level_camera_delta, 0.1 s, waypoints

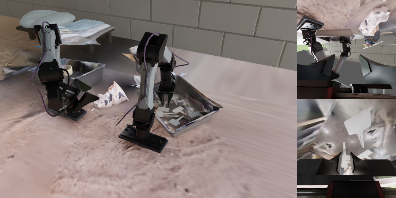R 90 749 1087, 9 99 9, 96 -6 -26, 28. L -261 593 934, 60 68 42, -52 -6 85, 87. Camera 790, 0 56 83, 100 1 0

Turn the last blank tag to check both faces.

R496501499501501499501 L499499500
